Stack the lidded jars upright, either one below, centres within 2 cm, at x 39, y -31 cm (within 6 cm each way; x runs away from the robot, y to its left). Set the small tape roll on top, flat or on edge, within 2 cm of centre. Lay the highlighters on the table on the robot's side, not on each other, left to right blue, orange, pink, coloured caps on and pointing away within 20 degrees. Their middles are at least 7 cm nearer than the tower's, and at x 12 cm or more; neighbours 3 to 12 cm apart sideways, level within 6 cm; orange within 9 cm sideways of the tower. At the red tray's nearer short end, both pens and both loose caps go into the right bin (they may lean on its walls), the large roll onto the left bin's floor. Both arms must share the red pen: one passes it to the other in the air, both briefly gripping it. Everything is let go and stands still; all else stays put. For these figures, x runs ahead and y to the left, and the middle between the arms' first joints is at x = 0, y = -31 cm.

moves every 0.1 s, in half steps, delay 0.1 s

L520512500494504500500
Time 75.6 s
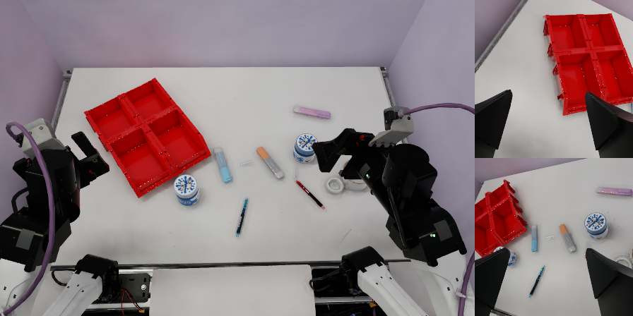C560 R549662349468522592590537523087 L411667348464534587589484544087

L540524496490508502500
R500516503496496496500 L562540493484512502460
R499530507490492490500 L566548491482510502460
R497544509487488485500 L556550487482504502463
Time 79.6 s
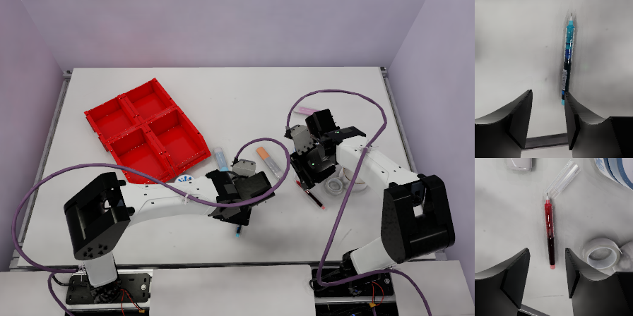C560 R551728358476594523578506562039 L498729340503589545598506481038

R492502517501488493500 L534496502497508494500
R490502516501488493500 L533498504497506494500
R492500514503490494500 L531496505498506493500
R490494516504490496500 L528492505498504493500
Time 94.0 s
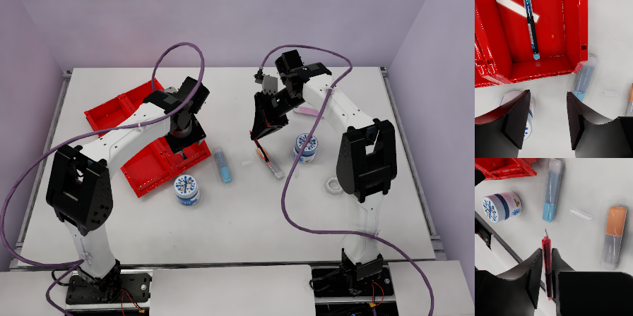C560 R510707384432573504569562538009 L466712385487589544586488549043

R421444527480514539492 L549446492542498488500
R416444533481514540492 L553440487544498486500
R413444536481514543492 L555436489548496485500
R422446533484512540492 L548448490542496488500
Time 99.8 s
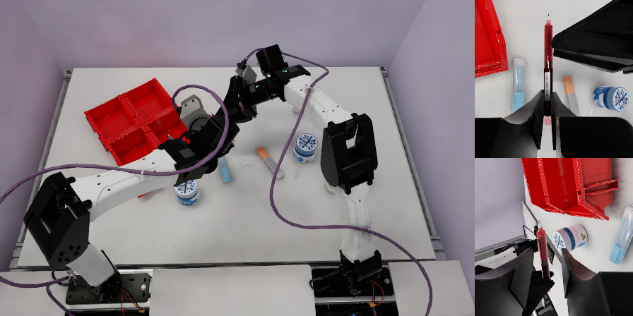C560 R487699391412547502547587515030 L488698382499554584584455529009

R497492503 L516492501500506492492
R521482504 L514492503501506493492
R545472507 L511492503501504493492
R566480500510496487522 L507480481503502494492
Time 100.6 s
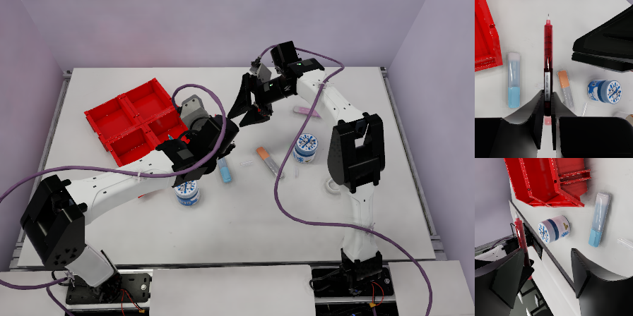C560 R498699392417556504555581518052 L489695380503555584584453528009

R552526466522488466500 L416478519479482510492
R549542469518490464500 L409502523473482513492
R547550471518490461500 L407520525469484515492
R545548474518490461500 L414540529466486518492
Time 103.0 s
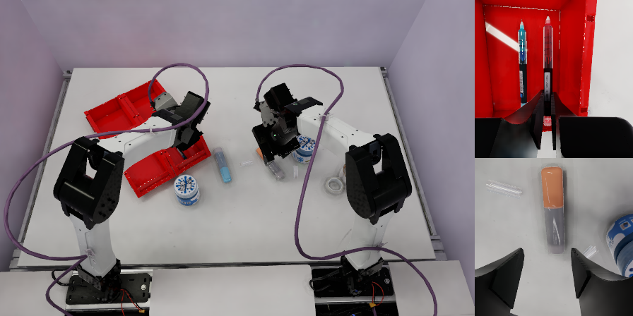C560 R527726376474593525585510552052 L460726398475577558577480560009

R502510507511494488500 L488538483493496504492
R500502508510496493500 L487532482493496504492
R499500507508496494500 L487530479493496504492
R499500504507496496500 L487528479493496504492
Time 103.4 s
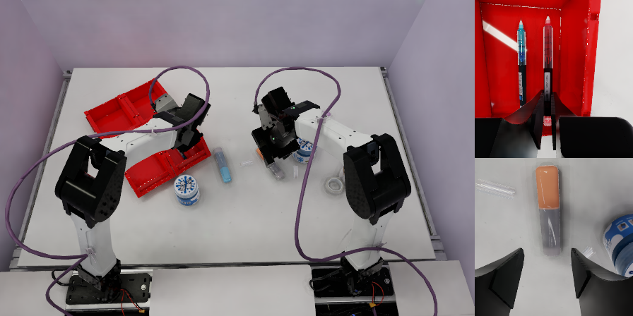C560 R528728377477594527585505553052 L461727398475577558577480560009

R497498506506496497500 L485530478493496504492
R496498504506496497500 L487524482493496504492
R496498504 L491514489497496503492
L496506496
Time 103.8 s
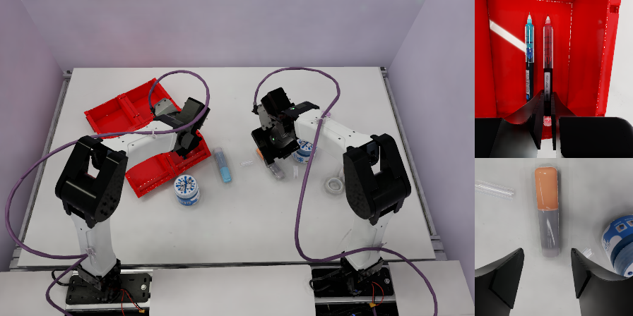C560 R527728377478593528584504554052 L459730396474578556577482561009

L496502496
L497500497
hold
hold
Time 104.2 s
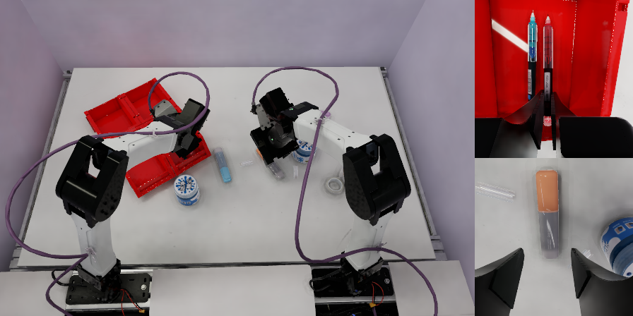C560 R527728377478593529584502555052 L459731395473579556576482562009

hold
hold
hold
hold
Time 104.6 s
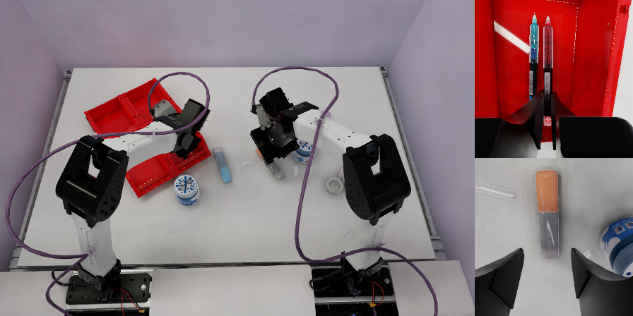C560 R527728377478593529584502555052 L459731395472578556576482562009

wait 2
L500498500500500500514
L500498500500502500514
L500498500500500500512
hold
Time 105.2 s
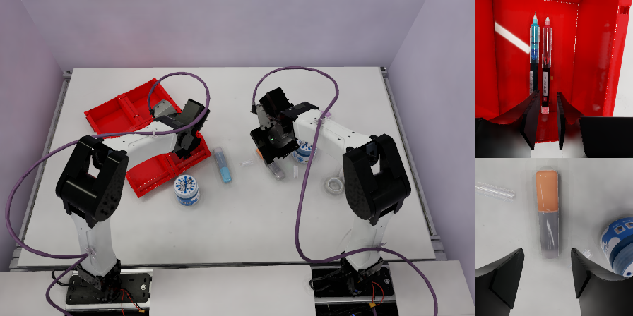C560 R527728377478593529584502555052 L458731395472578556576483562021

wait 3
R497520506
R493540513
R489556517 L500482503
R488566521 L500470503
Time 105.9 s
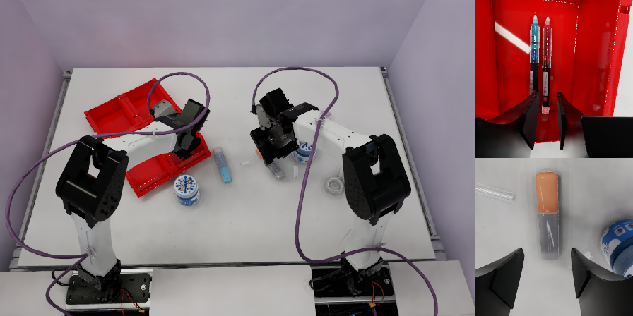C560 R527729378478593530584502555052 L458731395472578556576483562022

R490564516 L502468504
R493554510 L504456507
R494538506 L506450508
R494532506 L504446507
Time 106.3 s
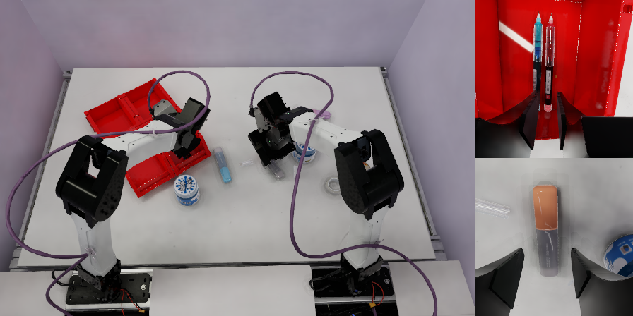C560 R526734380478593530584502555052 L458731394471579554576485563022

R497532503 L504446507
R499536501494498497500 L504444507506502497500
R499536499493498496500 L504448507506502497500
R499538499493498496500 L504450507
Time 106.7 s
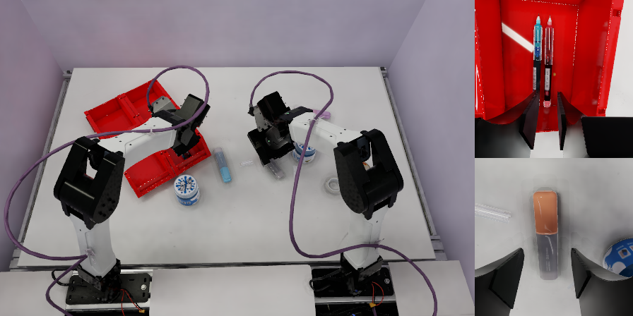C560 R525734381477592532583502555052 L458727394471579554576485563022

R500536500493500496500 L506450506
R500532500494500497500 L507456507
R500530500 L506462508
R500528500 L506466508506500497500
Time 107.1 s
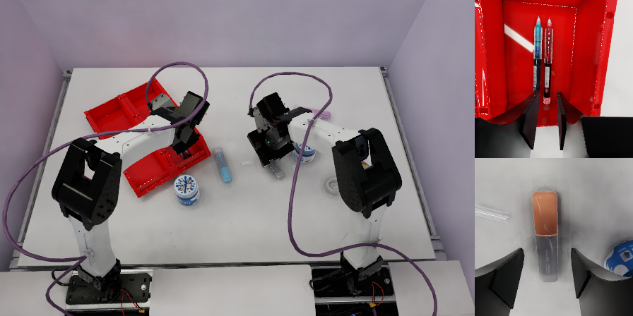C560 R525736381477592531584502555052 L458724394471579554576485563022

R500528500496500496500 L506468508506500497500
R501528499496500496500 L506468508506500497500
R501526499496500496500 L504468510506500497500
R500518497 L504470510506500497500
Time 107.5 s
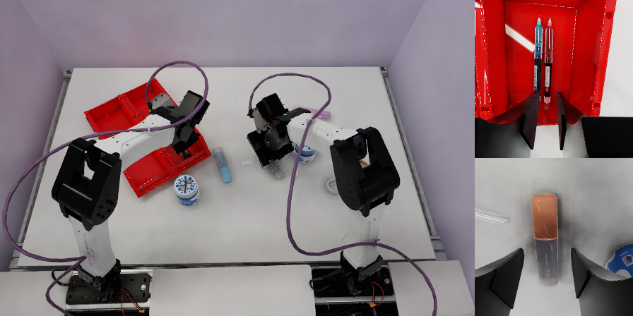C560 R525738381478593530584502555052 L458723394471579554576485563022

R499506499 L503480506
L501490501
hold
L499506499
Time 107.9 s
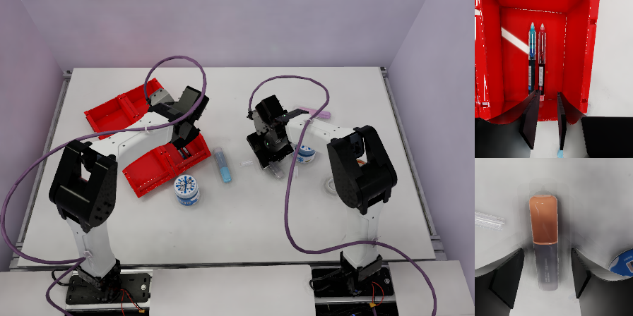C560 R525739381478593529584502555052 L459720395472578556576483563022

L500504500
L500504500
hold
L500504500
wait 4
R500498500500500500460
R500500500499500501460
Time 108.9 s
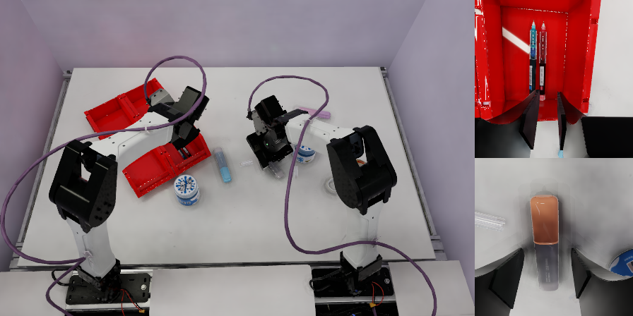C560 R525739381479593529583502555052 L458720395472578556576483563022

R500498500499500501460
R500498500499500501477
R500498500500500500476
R500498500500500500477
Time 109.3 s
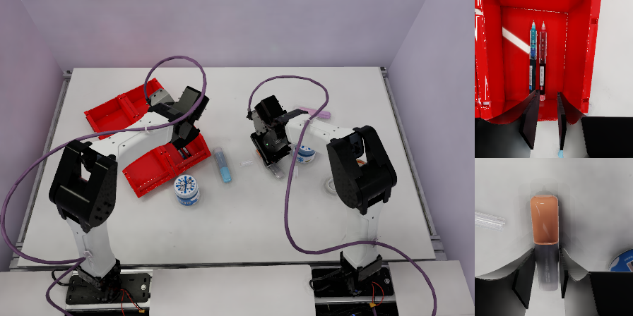C560 R525739381479593529583502555025 L458720395472578556576483563022

R499478504
R496458507
R488434483500508500490
R478412459501514501490
R472418431503522503490
R467424419504526504490
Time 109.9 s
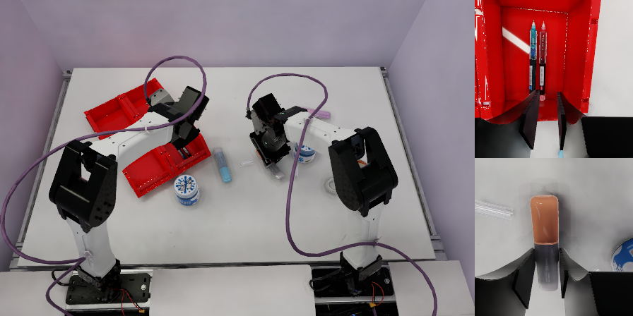C560 R525736379480594527584502554025 L458720395472578556576483563022

R474444411503530503490
R493472432499528499490
R494486434497530497490
R490488432499532499490
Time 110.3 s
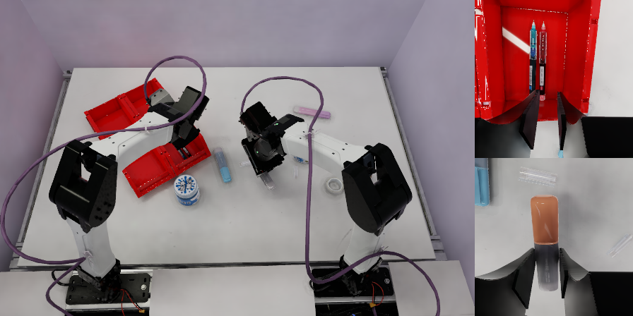C560 R517727366481593531588503547025 L458720395472578556576483563022

R486484423501534499490
R477480414503534500490
R477480417504536501490
R481486421503538500490
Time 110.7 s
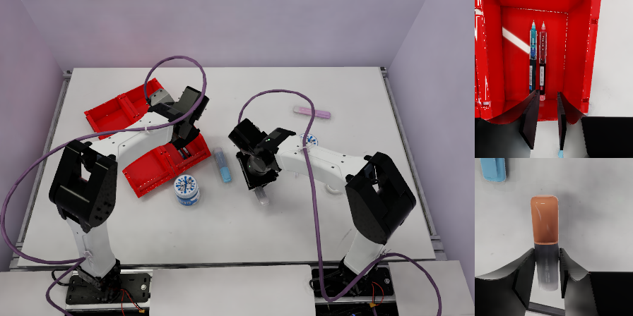C560 R513726355484594531592502539025 L458720395472578556576483563022

R483496420501540499490
R484502421501540499490
R486504423504540498490
R489516434504538498490
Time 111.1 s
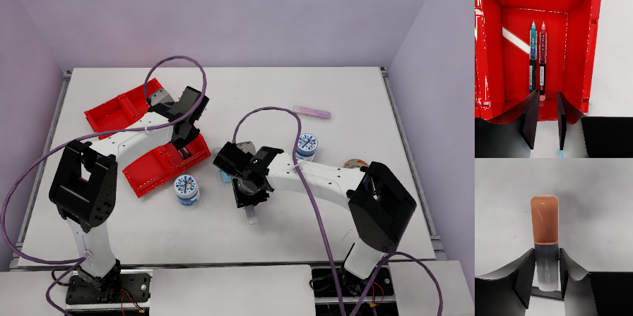C560 R507727340489594532596502527025 L458720395472578556576483563022

R492520451506538500490
R496524466506534500490
R499524477504530498490
R501528490504522498490
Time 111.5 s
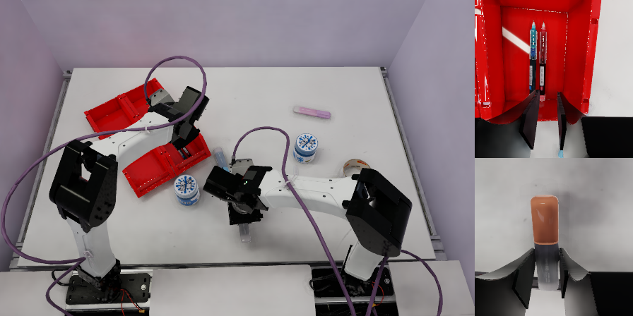C560 R504730330492594533599503515025 L458720395472578555576483563022

R503532500506516497490
R507536507504512496490
R506532508504510496490
R503526508506508497490
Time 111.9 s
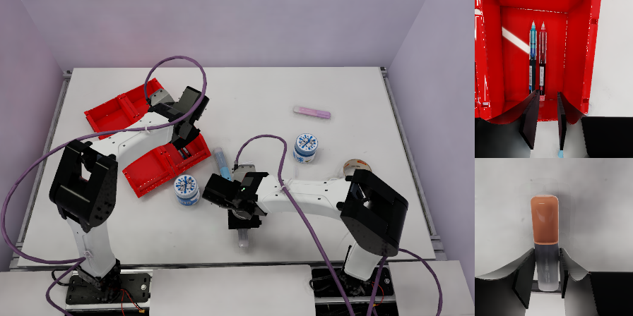C560 R503733329494594533600503509025 L458720395472578556576483563022

R503524508506506497490
R504524507506506497490
R504524507506506497490
R506520506506504497490
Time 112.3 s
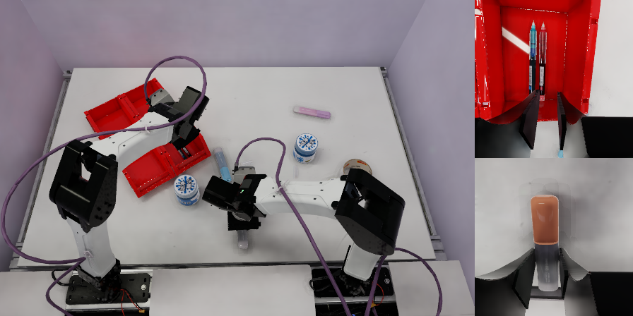C560 R503736329495594534600503508025 L458720395472578556576483563022

R504514507506504497490
R504510507506504497490
R504508507504504496490
R506508506504504496490
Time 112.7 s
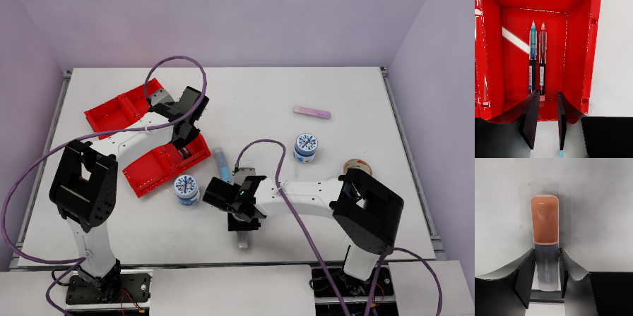C560 R503737329494594534600504508025 L458720395472578556576483563022

R506508506504504496490
R506508506504504496490
R506504503
R504502501
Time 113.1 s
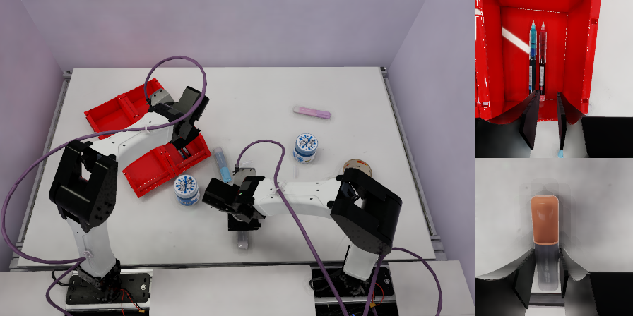C560 R503738329496594535600502507025 L458720395472578556576483563022

hold
hold
hold
hold
